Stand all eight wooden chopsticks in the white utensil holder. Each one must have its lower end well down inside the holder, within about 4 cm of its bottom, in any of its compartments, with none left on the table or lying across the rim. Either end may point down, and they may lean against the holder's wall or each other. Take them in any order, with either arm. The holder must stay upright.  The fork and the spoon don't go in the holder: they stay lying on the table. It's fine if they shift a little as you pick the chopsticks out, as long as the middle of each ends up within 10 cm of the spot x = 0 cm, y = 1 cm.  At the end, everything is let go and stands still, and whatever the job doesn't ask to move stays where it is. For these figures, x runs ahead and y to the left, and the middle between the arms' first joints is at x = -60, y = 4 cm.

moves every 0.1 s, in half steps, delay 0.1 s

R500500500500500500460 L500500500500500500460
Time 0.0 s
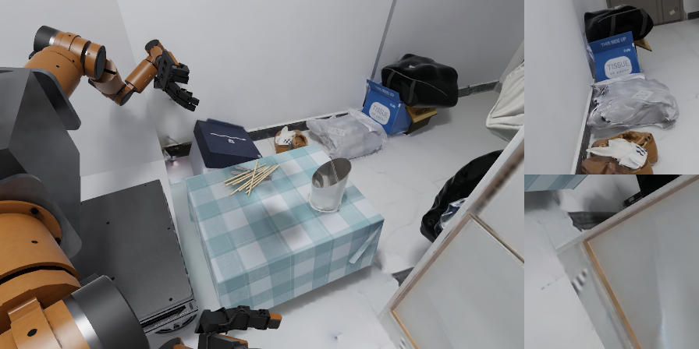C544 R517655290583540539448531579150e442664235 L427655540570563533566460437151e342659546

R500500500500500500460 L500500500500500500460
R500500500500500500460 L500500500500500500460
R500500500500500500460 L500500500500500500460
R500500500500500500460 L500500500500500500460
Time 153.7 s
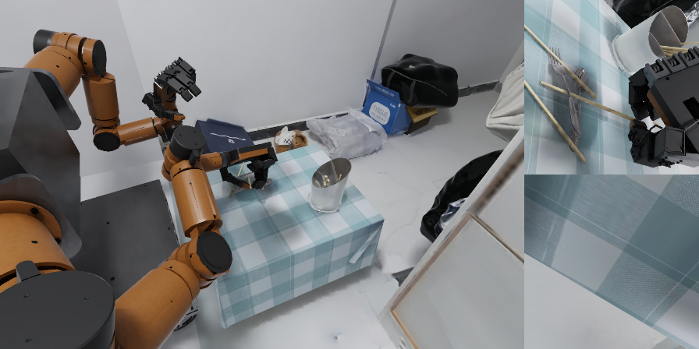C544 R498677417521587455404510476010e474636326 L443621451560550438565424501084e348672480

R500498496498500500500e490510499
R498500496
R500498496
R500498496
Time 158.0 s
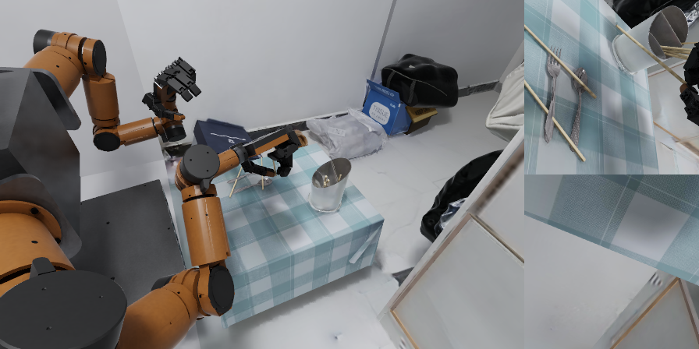C544 R523650413542588479410539483010e478649312 L443621451560550438565424501084e348672480

R580396507526496463500e517514470
R573388498526492461500e520514466
R563386491521490456500e520514462
R552388486515490453500e518512462
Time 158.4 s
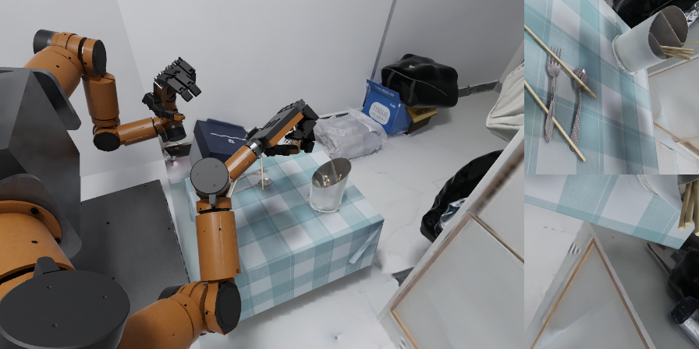C544 R540622414572570501431571489010e482652304 L443621451560550438565424501084e348672480

R536394482509488451500e519512460
R525408479502488450500e519512458
R513426477495488451500e517512458
R504444478487488452500e515510455
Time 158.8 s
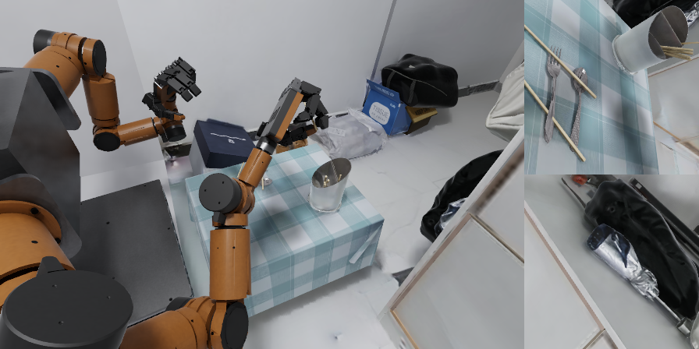C544 R544604410590542509459590485010e486655296 L443621451560550438565424501084e348672480

R502466480479490453500e515508455
R502486480475492457500e515508455
R504506480470494460500e513506457
R512522479468496466500e511504459
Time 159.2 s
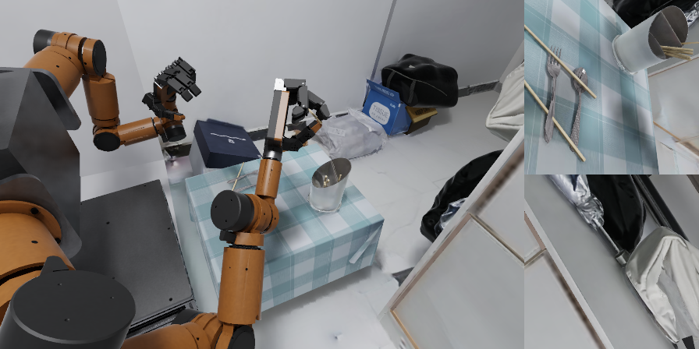C544 R544600407599512511492593465010e489656287 L443621451560550438565424501084e348672480

R519536474463500468500e508506461
R525544471463504472500e508504463
R530548469464506478500e510500465
R534548466466508482500e507500469
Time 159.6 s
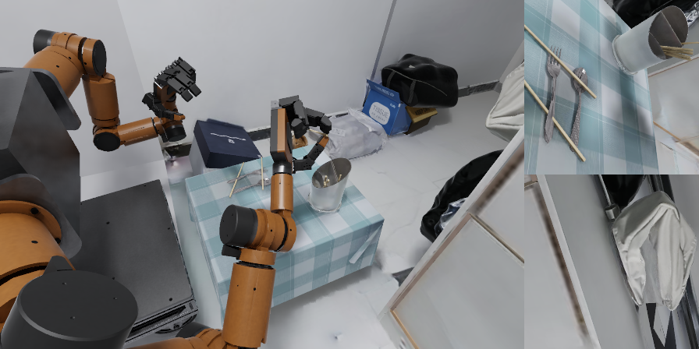C544 R549610401599495509510580440010e491657279 L443621451560550438565424501084e348672480

R534546464470508485500e505500472
R534540466475508489500e505500476
R529532471479506492500e504500482
R521524476485504492500e501500488
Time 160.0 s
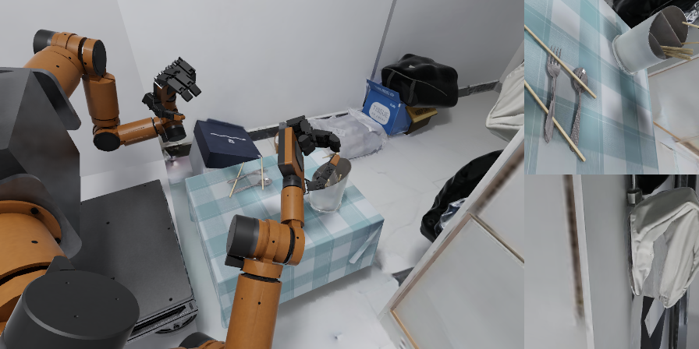C544 R556619394599487506513565425010e492657274 L443621451560550438565424501084e348672480

R512512485492504497500e501500492
R505504494e500500496
hold
hold
